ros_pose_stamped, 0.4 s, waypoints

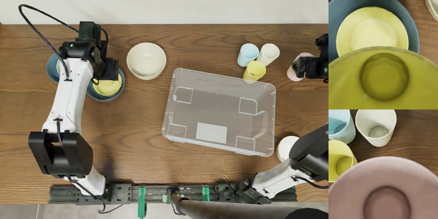R 419 -451 222, 57 8 -82, 8 -100 -4, 77. L 402 245 190, 29 3 -96, 2 -100 -2, 75. Camera 25 40 904, 32 -1 -95, 0 -100 1
right_pose: {position: {x: 0.4194, y: -0.4508, z: 0.2220}, orientation: {x: -0.952, y: -0.033, z: -0.301, w: 0.031}}
right_gripper: {position: 0.0766}
left_pose: {position: {x: 0.4015, y: 0.2454, z: 0.1902}, orientation: {x: -0.989, y: -0.006, z: -0.147, w: 0.013}}
left_gripper: {position: 0.0746}

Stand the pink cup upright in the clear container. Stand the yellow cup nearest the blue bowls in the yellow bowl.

right_pose: {position: {x: 0.3462, y: -0.3206, z: 0.2410}, orientation: {x: -0.892, y: -0.302, z: -0.316, w: 0.111}}
right_gripper: {position: 0.0577}
left_pose: {position: {x: 0.4361, y: 0.2639, z: 0.1634}, orientation: {x: -0.986, y: -0.015, z: -0.169, w: 0.004}}
left_gripper: {position: 0.0576}
